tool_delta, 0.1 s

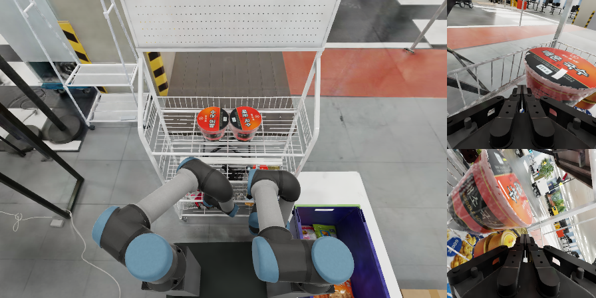R 255 1340 632, 35 23 91, 48 -88 4, 1. L 110 1366 720, 73 40 55, 65 -18 -74, 1. Camera 1817, -1 84 54, 100 1 0

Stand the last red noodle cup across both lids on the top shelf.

R500500504499499499499 L510494504491501499499
